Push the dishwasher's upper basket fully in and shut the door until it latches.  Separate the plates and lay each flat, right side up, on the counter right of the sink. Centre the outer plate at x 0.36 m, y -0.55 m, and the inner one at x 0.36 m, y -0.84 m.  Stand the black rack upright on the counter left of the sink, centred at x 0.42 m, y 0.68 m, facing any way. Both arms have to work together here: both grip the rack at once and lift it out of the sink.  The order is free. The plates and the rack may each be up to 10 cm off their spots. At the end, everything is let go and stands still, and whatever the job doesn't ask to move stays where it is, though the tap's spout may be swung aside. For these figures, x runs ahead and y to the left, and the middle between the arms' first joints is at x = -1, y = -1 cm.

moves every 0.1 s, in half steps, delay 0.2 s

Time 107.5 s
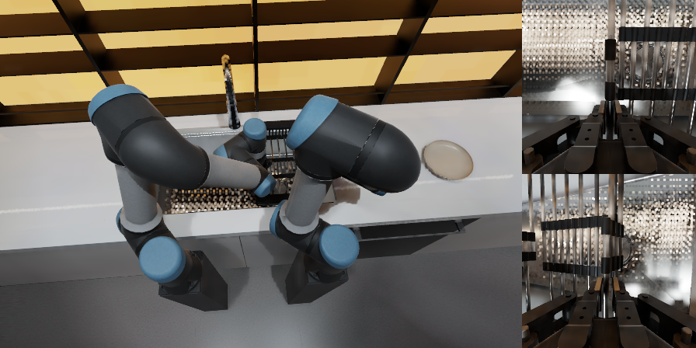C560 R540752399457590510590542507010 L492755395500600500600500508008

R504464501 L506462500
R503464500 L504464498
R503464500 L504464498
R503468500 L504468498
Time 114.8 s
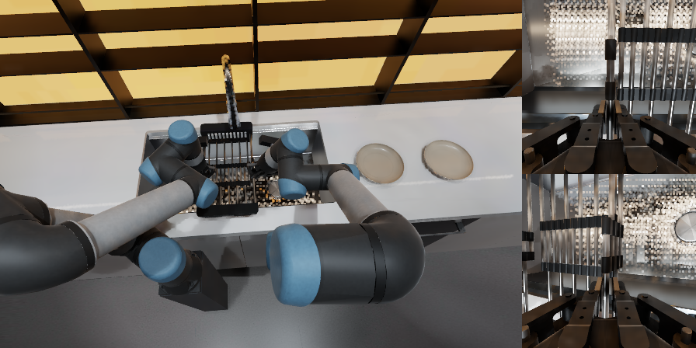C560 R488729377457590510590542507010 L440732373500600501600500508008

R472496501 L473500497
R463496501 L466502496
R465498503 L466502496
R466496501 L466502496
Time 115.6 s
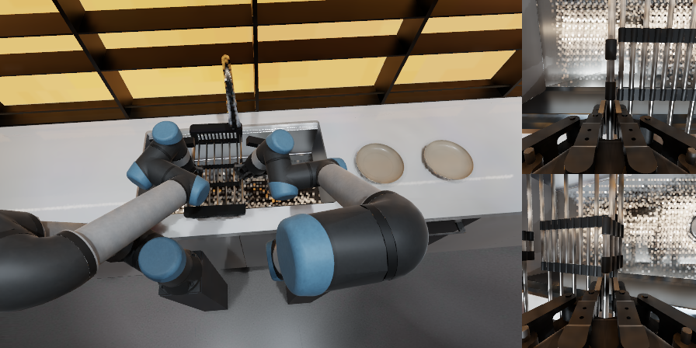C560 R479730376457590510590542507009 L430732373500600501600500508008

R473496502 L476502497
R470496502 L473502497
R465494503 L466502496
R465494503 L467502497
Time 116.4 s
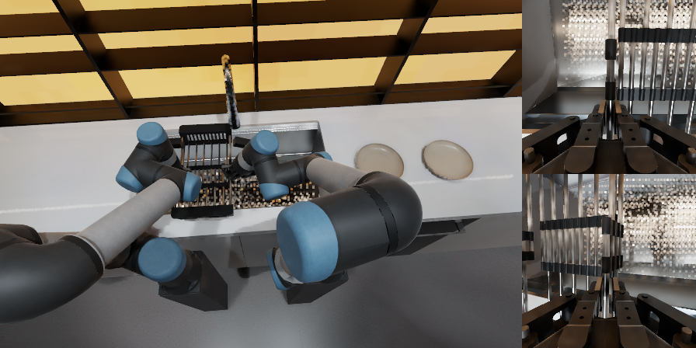C560 R467730376458590510591542507009 L419732372500600500600500508008

R473494502 L476500499
R472494504 L476500499
R470496505 L473500500
R465496505 L466500501
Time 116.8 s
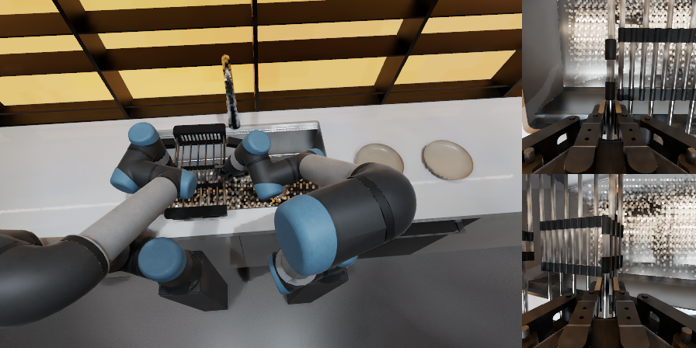C560 R462730375458590510591542507009 L414732372500600500600500508008

R465494505 L466500501
R463494504 L466500501
R463496504 L466500501
R463496504 L466500501
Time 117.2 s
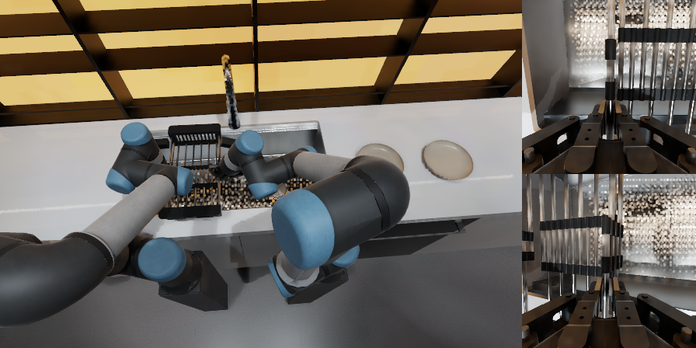C560 R456730375458590510591542507009 L408732372500600500600500508008

R465496505 L466500501
R473494505 L476500499
R473494505 L476500502
R469494507 L473500502
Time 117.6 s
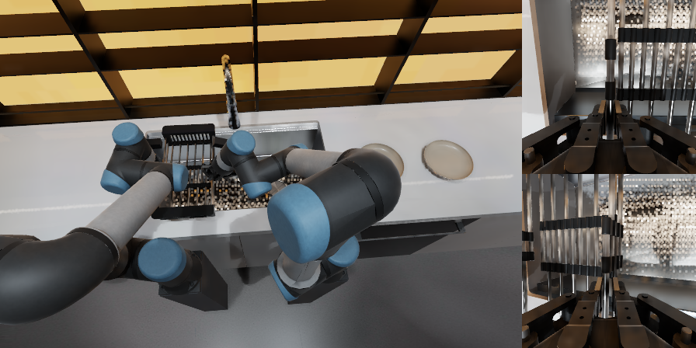C560 R451730375458590510591542507009 L403732372500600500600500508008

R462496506 L465500503
R463496507 L466500501
R462496506 L466500501
R463494507 L466500501
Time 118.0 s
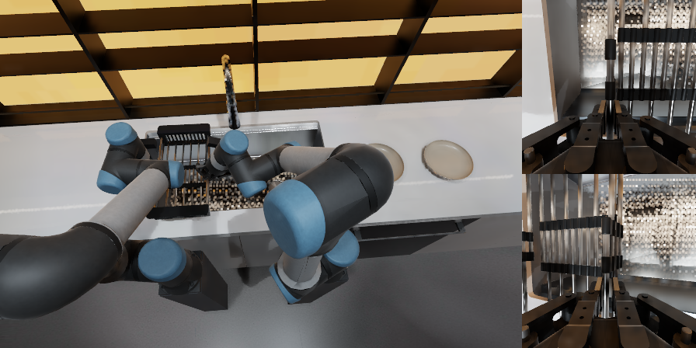C560 R445730376458590510591542507009 L397732372500600500600500508008

R462494506 L465500503
R463494507 L466500504
R473496505 L476500502
R473496505 L476500502
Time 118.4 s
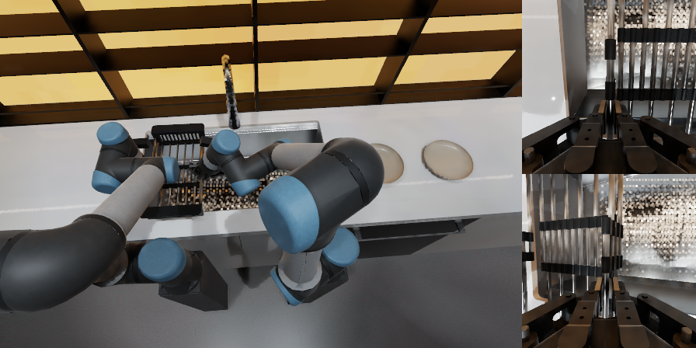C560 R439730376458590510591542507009 L391732372500600500600500508008

R470494505 L472500501
R462494506 L465500503
R462494506 L466500501
R462496506 L466502501
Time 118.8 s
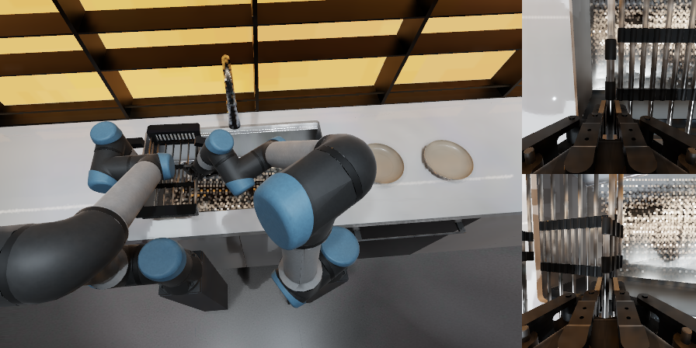C560 R435730376458590510591542507009 L386732372500600500600500508008

R463496507 L466502501
R462496506 L465500503
R462494506 L465500503
R470494505 L475500501
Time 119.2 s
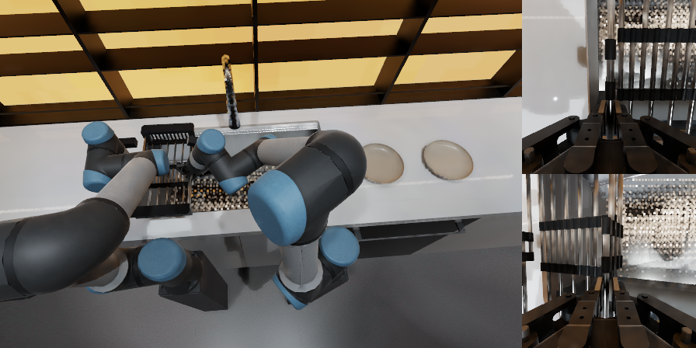C560 R429730377458590510591542507009 L381732373500600500600500508008

R472496507 L476502502
R470496505 L473500502
R462494506 L465500503
R462494506 L466500501
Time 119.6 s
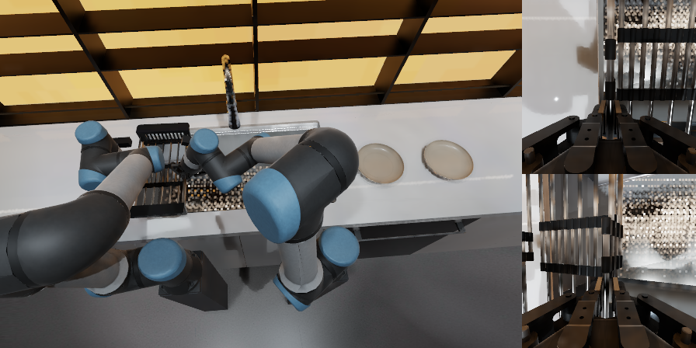C560 R424730377458590510591542507009 L375732373500600500600500508008

R462496506 L466502501
R463496504 L466502501
R463494504 L466502501
R462494506 L466500501
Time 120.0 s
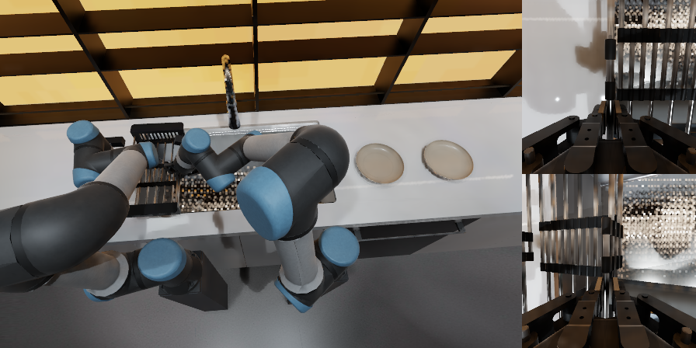C560 R419730377458590510591542507009 L370732374500600501600500508008

R470496505 L475500501
R472496504 L475500501
R469496504 L473502500
R462494506 L466502501
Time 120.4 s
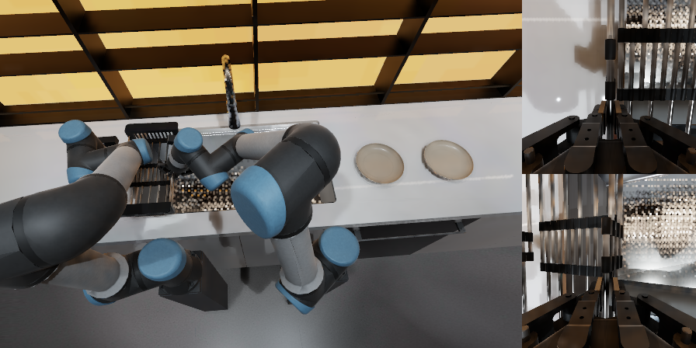C560 R413730378458590510591542507009 L365732374500600501600500508008

R462496506 L466502501
R463494504 L466502501
R463496504 L466502501
R462494506 L466502501
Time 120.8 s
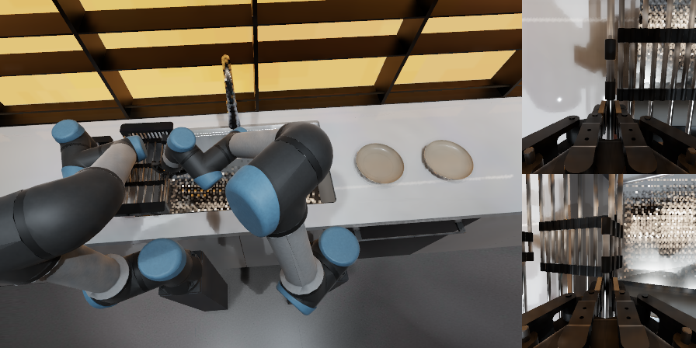C560 R407730378458590510591542507009 L359732374500600501600500508008

R462496506 L466500501
R472494504 L475500501
R472496504 L476502499
R469496504 L473502500
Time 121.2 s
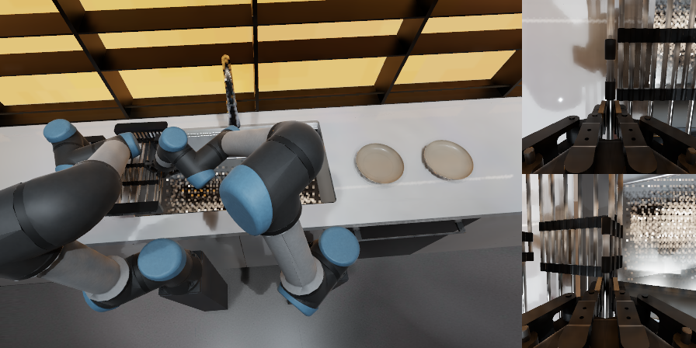C560 R401730379458590510591542507009 L353732375500600501600500508008

R461496504 L465502500
R462494503 L465502500
R462494503 L466502498
R463496504 L467502500
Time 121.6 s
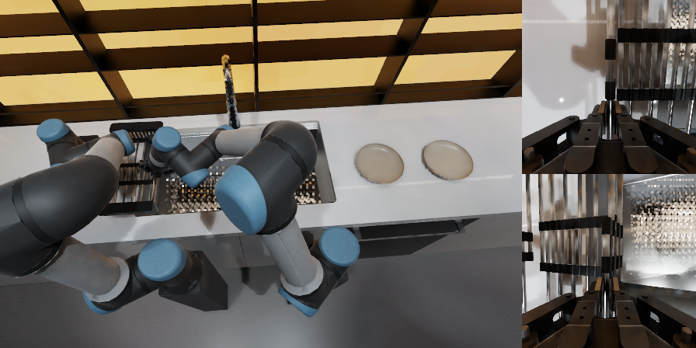C560 R396730379458590510591542507009 L348732375500600501600500508008

R463496504 L466502501
R463496504 L466502501
R470494502 L474502498
R472496504 L474502498
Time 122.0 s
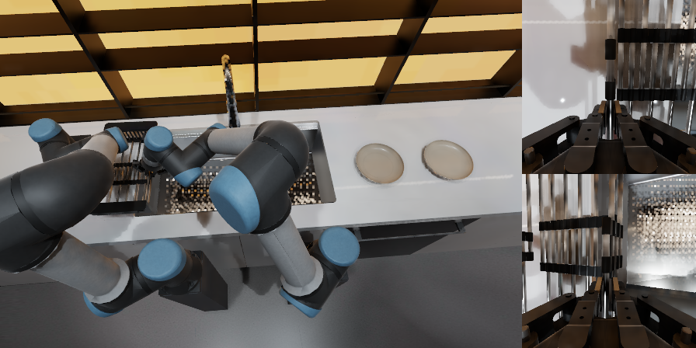C560 R390730379458590510591542507009 L342732376500600501600500508008

R469496504 L473502500
R463496504 L467502500
R462496503 L466502498
R462496503 L466502498
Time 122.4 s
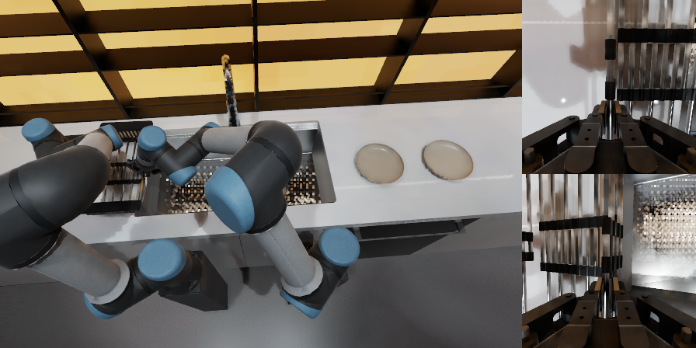C560 R385730380458590510591542507009 L337732376500600501600500508008

R462496503 L466502498
R463494504 L467502500
R463494504 L467504500
R472496504 L476504499
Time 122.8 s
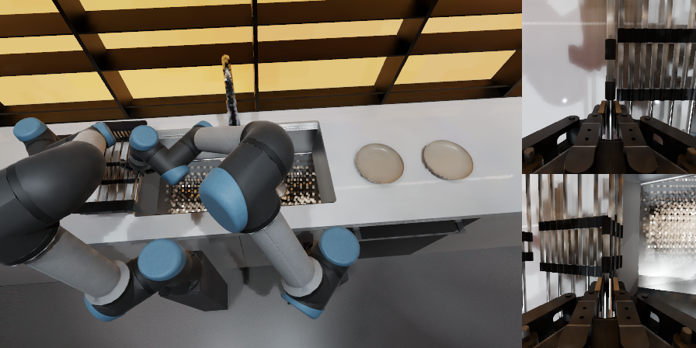C560 R380730380458590510591542507009 L332732376500600501600500508008

R470496502 L474502498
R468496503 L472502498
R462494503 L466502498
R463496504 L467504500
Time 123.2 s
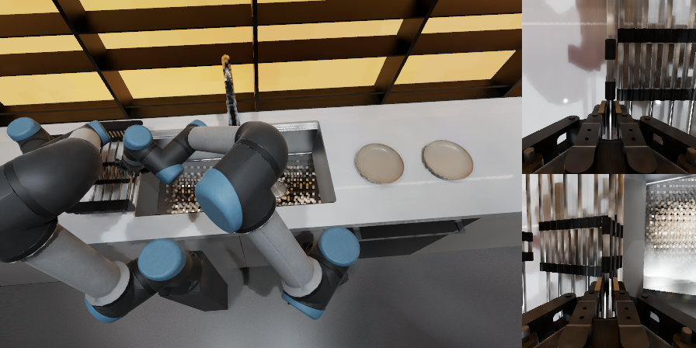C560 R374730380458590510591542507009 L326732377500600501600500508008

R463494504 L467502500
R463496504 L466504498
R462496503 L466502498
R462496503 L466504498
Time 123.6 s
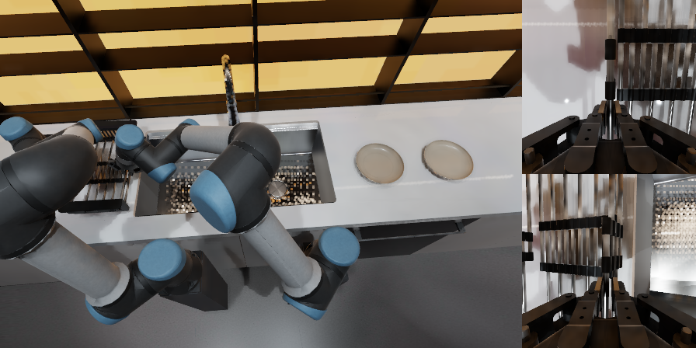C560 R369730381458590510591542507009 L320732377500600501600500508008

R473494502 L476502499
R473494502 L476504497
R470496502 L474502498
R462496503 L466502498
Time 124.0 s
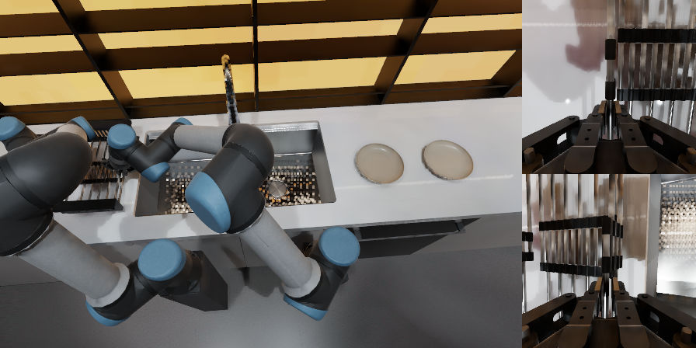C560 R364731381458590510591542507009 L316732377500600501600500508008

R462496503 L466502498
R462494503 L466504498
R462496503 L466504498
R463496504 L466504498
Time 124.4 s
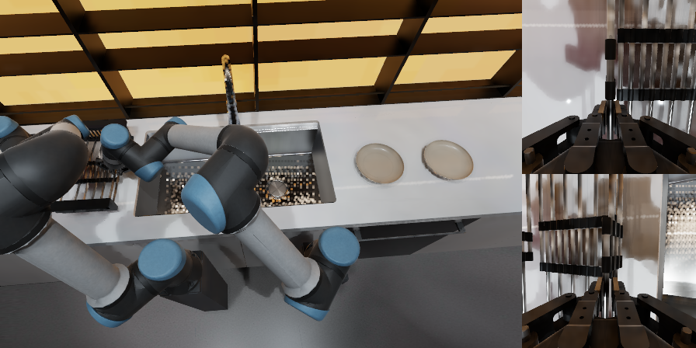C560 R359731381458590510591542507009 L310732378500600501600500508008

R462496503 L466504498
R473494502 L476504499
R473498502 L477506498
R470500502 L473508497
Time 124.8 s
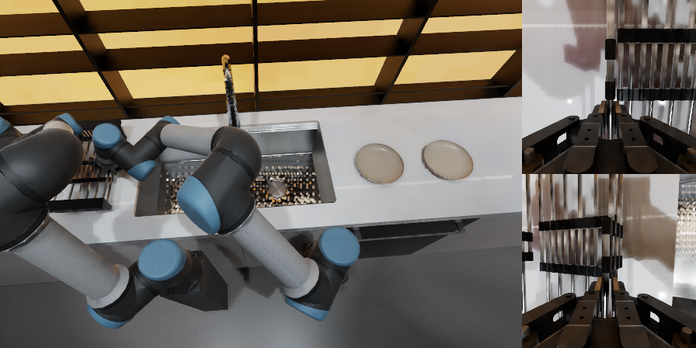C560 R352731382458590510591542507009 L304732378500600501600500508008

R463502501 L467510497
R466500501 L470510497
R472500501 L474508495
R475500501 L477508495
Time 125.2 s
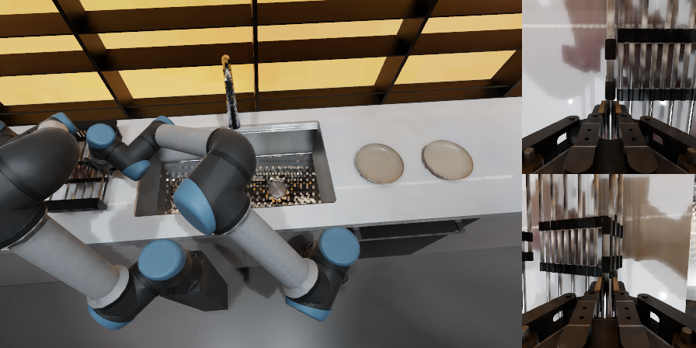C560 R347732382458590510591542507009 L299733378500600501600500508008

R475500501 L479508496
R476498502 L480508498
R479498502 L481506496
R480498501 L484506496
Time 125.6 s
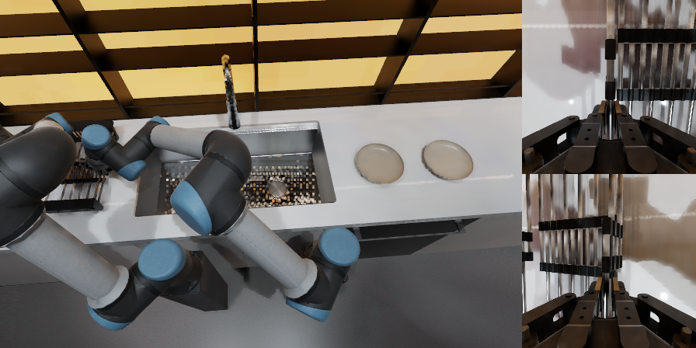C560 R343733382458590510591542507009 L295734378500600501600500508008

R482498502 L486506498
R483498501 L487506496
R487496502 L490506496
R490498499 L494508495
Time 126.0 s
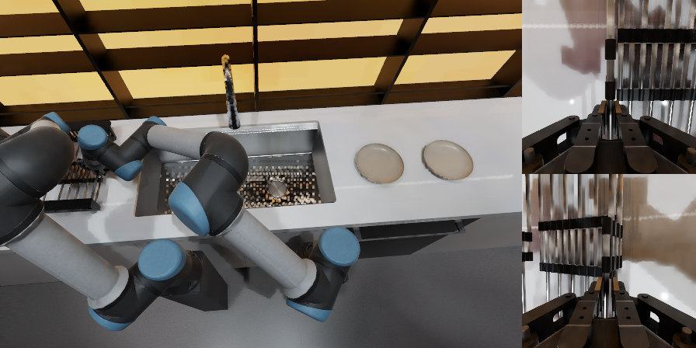C560 R341733382458590510591542507009 L292735379500600501600500508008

R492500500 L496510496
R492502500 L496512496
R490502502 L496512496
R492500500 L496510496
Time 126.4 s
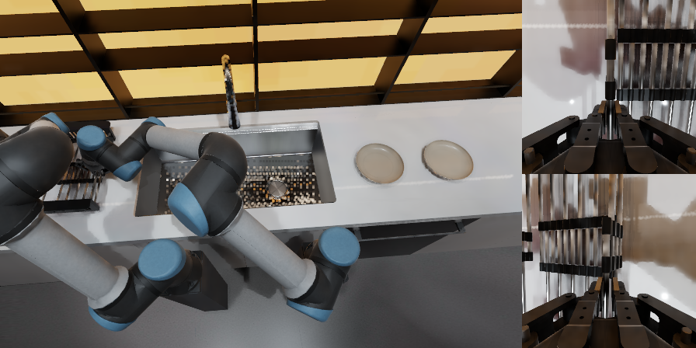C560 R340734382458590510591541507009 L292736378500600501600500508008

R492500500 L496508496
R492498500 L496508496
R493500502 L496508496
R493498502 L496510496
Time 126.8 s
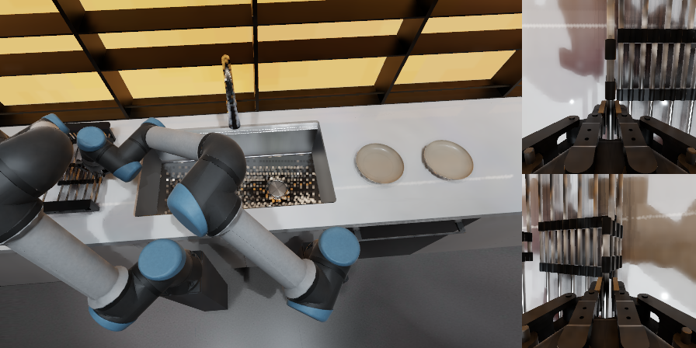C560 R340735382458590510591541507009 L291737378500600501600500508008

R493498502 L496510499
R492500500 L496508499
R492500500 L496508496
R493500502 L496508496
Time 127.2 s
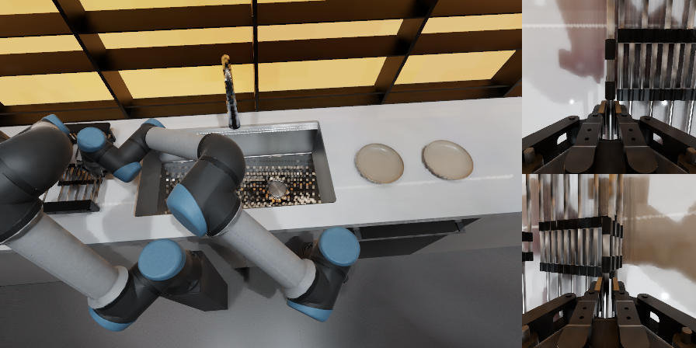C560 R339736382458590510591541507009 L291738378500600501600500508008

R493500502 L496510496
R493502502 L496510496
R493502502 L497510494
R493500502 L498506496
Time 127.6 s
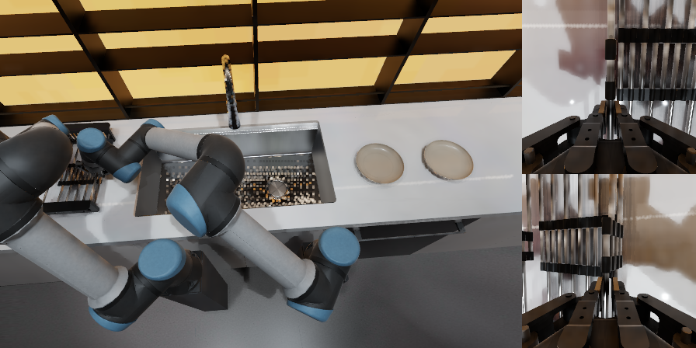C560 R339737382458590510591542507009 L290738378500600501600500508008

R496498502 L498506496
R496498502 L500506494
R497498500 L500506494
R496496502 L500504497
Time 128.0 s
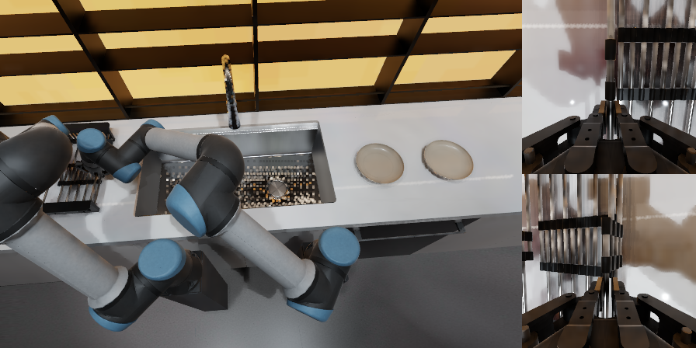C560 R338737382458590510591542507009 L290739378500600501600500508008

R497496500 L500502497
R499496501
R499496501
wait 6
R499496501501502501525 L501502499499500499526
R499496501501502501525 L501502499499500499526
R499496501500500500525 L501502499499500499526
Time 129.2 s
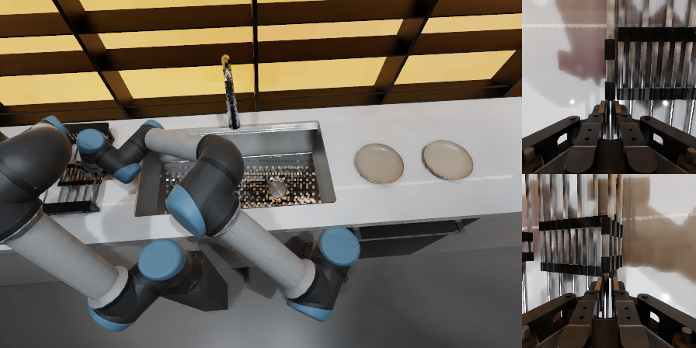C560 R338737382458590510591542507009 L290739378500600501600500508008

R500498500500500500515 L501500499500500500515
hold
hold
hold
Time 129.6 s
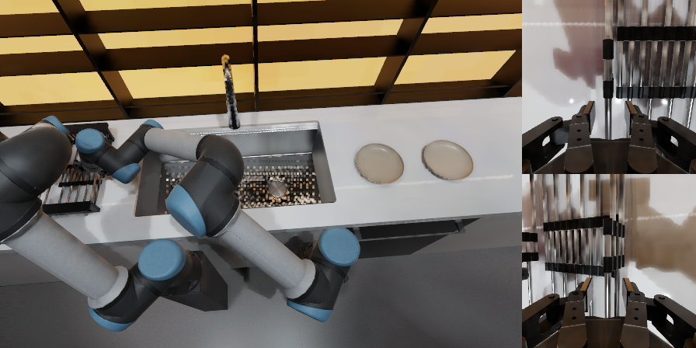C560 R338737382457590511590542507034 L290739378501600500600499508034

hold
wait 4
R506490500500500500525 L499486501500500500525
R511478497500500500525 L499476501500500500525
R514470497500500500524 L500466500500500500524
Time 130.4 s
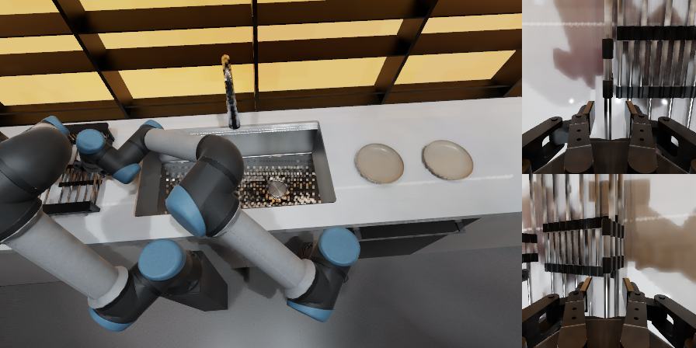C560 R338736382457590511590542507035 L290739378501600500600499508035

R515470498500500500512 L500466500499500501511
R515472498 L500466500
R515472498 L499466501
R514474500 L500470503
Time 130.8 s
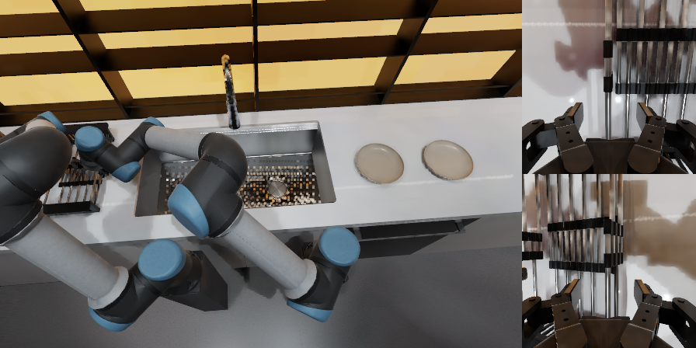C560 R340731381457590511590542507059 L290733378500600499600500508060

R514474500500500500525 L500468503501500499525
R514474500500500500525 L501468501501500499525
R515472498500500500524 L501466501500500500524
R516472501500500500512 L501466501501500501511
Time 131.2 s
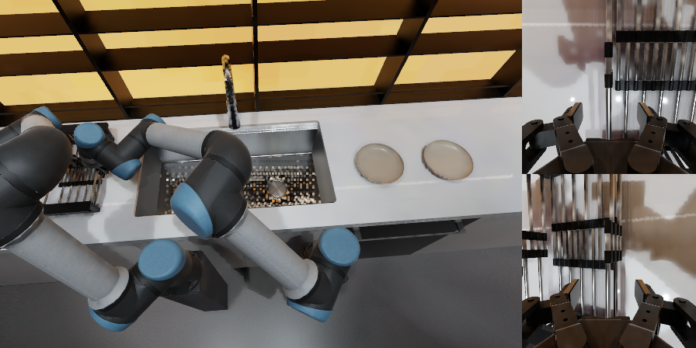C560 R343726380457590511590542507073 L290727378501600500600499508074

R517472499 L499466501
R517472499 L500464503
R514474500 L499470501
R507486501 L501482501
